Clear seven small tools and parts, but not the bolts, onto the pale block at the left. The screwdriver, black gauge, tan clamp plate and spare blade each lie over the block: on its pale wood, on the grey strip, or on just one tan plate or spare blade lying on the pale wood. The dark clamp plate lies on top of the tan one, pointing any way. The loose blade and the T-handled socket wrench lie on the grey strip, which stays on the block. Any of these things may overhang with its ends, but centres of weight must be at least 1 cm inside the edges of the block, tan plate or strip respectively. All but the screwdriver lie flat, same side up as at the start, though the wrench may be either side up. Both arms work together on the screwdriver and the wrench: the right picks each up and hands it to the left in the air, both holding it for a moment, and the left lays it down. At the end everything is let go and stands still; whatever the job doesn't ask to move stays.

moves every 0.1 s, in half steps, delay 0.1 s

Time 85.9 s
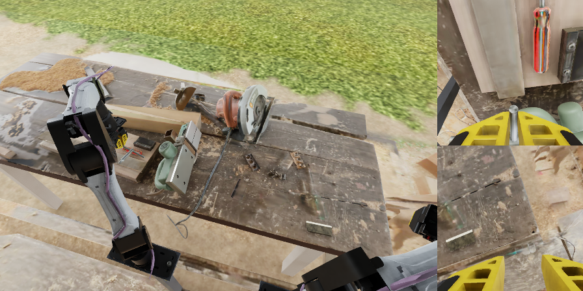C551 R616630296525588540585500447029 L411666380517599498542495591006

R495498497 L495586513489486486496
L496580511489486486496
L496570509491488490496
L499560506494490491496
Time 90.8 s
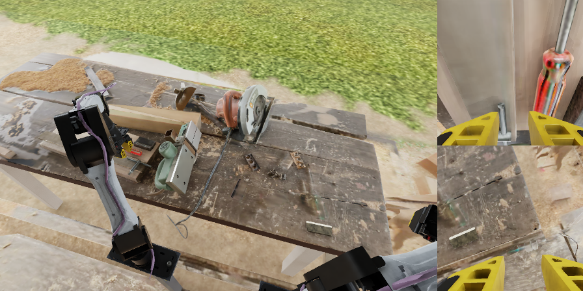C551 R616629296523589539584502446029 L408682385523597495535496594023

L557372428493552504506
L572378412493554506512
L575388407495552505509
L562416412493542504505
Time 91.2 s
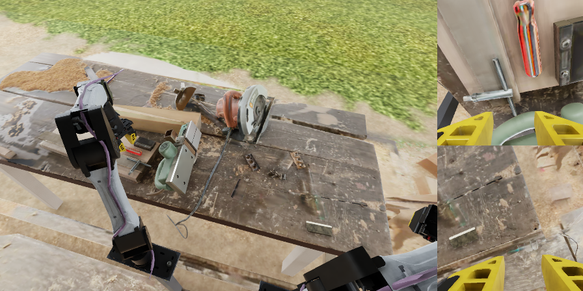C551 R616629296523589539584502446029 L415669383518598493555495583035

L559434415491540504509
L561442415493542506509
L556446420493538506505
L562440420497540505510
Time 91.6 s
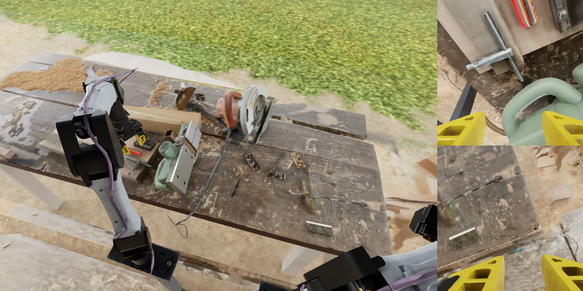C551 R616629296523589539584502446029 L426662374513599490573497568045

L562442422499540506510
L555450424497536505505
L559452425499538504506
L561456425499538504506
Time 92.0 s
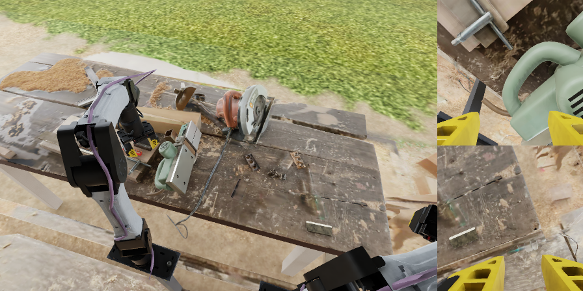C551 R616629296523589539584502446029 L435658370510599491583497555055

L554462428497534505500
L558462431499536504500
L558466431501536506500
L551470435499532506500
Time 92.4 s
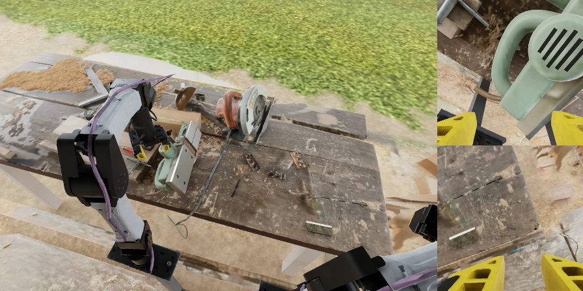C551 R616629296523589539584502446029 L446656364507599492592497539060

L556474438503534505500
L557478444503536505500
L547484446503532505500
L553484451505532503500
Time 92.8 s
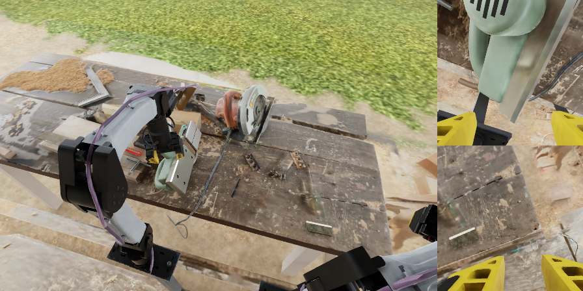C551 R616629296523589539584502446029 L460656358503600493599498516060

L553486453507532503500
L544486457507528505500
L550488456507530503500
L550490460507530503500
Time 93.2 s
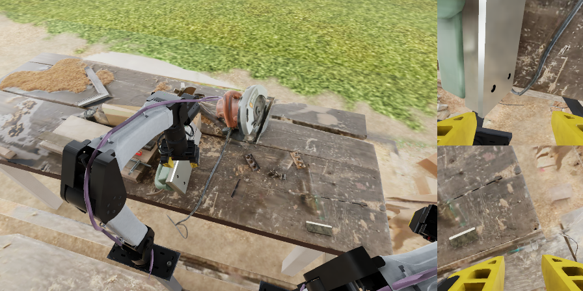C551 R616629296523589539584502446029 L470658355503600496600497501060

L543488462507528503500
L549490462507530503500
L549494464509532502500
L542494466507528503500
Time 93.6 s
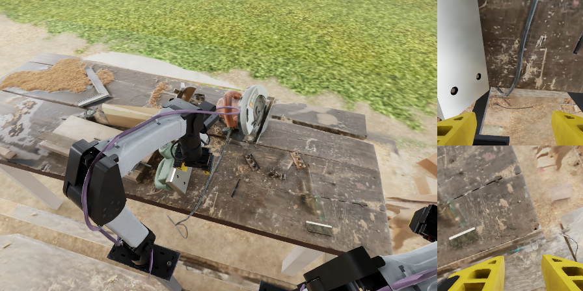C551 R616629296523589539584502446029 L482659350503600500598497481060

L546498467505530503500
L549502471505532505500
L543502472505530505500
L549500472507532503500
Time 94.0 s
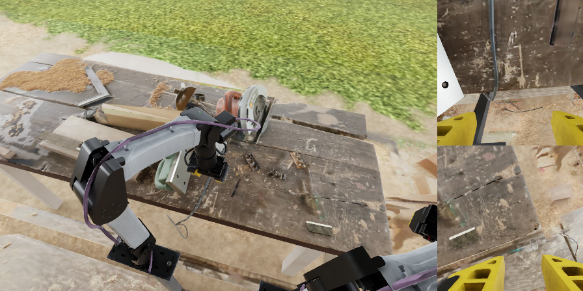C551 R616629296523589539584502446029 L493662346503600502593497464060

L552496476508534500500
L544494478506532501500
L553494480508536500500
L560492482510538498500
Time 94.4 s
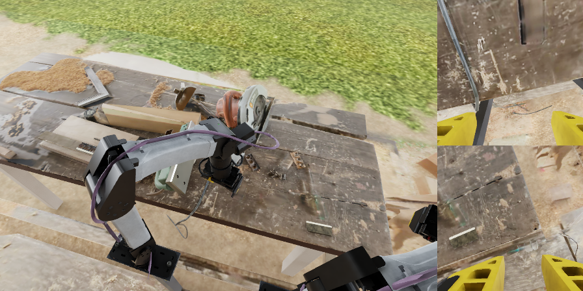C551 R616629296523589539584502446029 L502665342504600503587498451060

L554486484509534496500
L560488484509536496500
L562488484509538496500
L557486487509536496500
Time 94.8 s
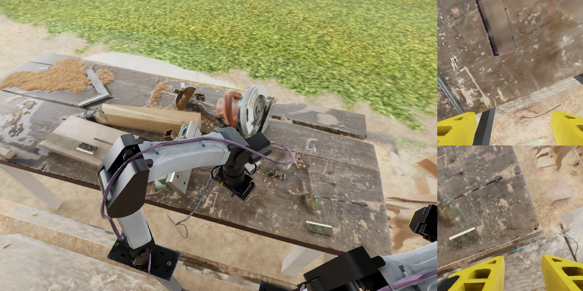C551 R616629296523589539584502446029 L513668339507600505578498437060

L560488484507538496500
L564488483507540494500
L559484487507536494500
L563488482507538494500
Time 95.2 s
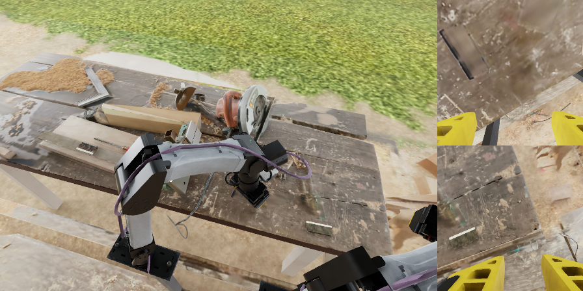C551 R616629296523589539584502446029 L526672336511599506563498422060

L567488479507540494500
L560486482505536493500
L563488480505540493500
L567488481505542493500
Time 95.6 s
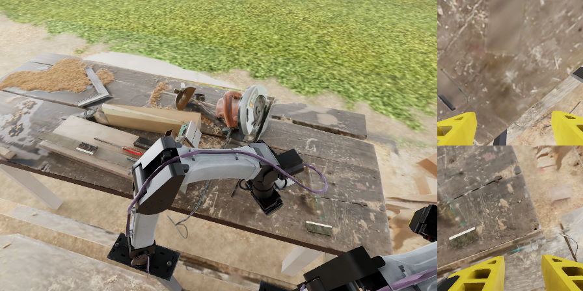C551 R616629296523589539584502446029 L535674334514599507551499414060

L563484482505538493500
L568486476502540491500
L568488474502542491500
L561486478502538491500
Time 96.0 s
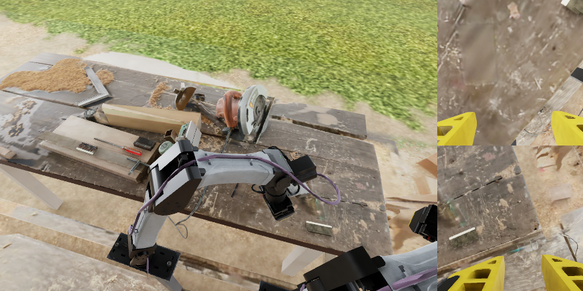C551 R616629296523589539584502446029 L548677331519598505533499405060

L567488477502542491500
L570488474501544494500
L565484477501540494500
L562488474499540494500
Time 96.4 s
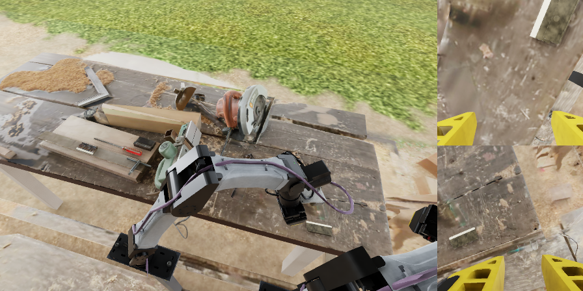C551 R616629296523589539584502446029 L559680329523597503517499401060

L553490472499540494500
L553488474499540494500
L532484478498530498500
L524482480498526498500
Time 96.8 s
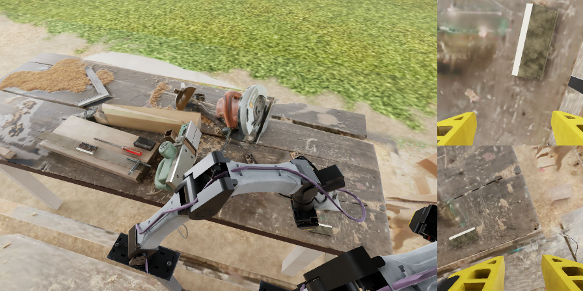C551 R616629296523589539584502446029 L570682326527596500501499400060

L516480482498524500500
L518480481498524500500
L514482480496522501500
L508484480497520503500
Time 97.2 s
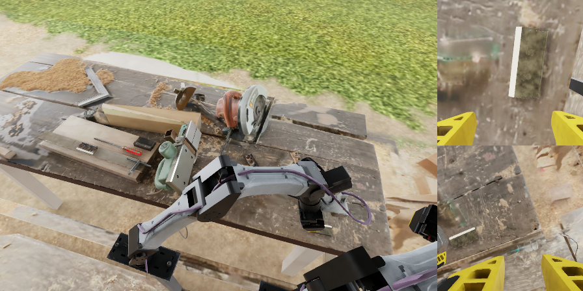C551 R616629296523589539584502446029 L576683325530596497492500400060

L504482481497516503500
L504480483497516503500
L504480483497516503500
L502480483497516503500
